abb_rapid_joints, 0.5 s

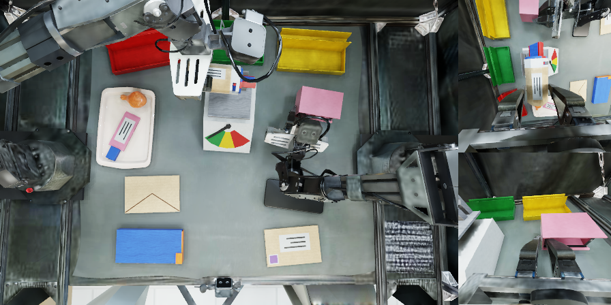R joints 9 24 38 -64 80 154, 151 -194 53, 92 -16 -35, -16 -99 1, 4. L joints 25 14 -20 -7 84 27, 176 35 236, -2 -23 -97, -100 8 1, 51. Camera -10 -1 705, 7 -2 -100, 0 -100 2
T_ROB_R: MoveAbsJ [9.3,23.7,38.3,-64.4,80.2,153.9], vmax, fine, tool0;
T_ROB_R: g_MoveTo 4.4;
T_ROB_L: MoveAbsJ [25.1,13.9,-19.8,-6.5,83.9,27.2], vmax, fine, tool0;
T_ROB_L: g_MoveTo 51.3;

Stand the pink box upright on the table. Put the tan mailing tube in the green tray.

T_ROB_R: MoveAbsJ [9.7,22.8,38.3,-64.5,80.5,153.8], vmax, fine, tool0;
T_ROB_R: g_MoveTo 0.0;
T_ROB_L: MoveAbsJ [31.9,23.0,-33.2,-8.1,87.4,31.6], vmax, fine, tool0;
T_ROB_L: g_MoveTo 40.4;
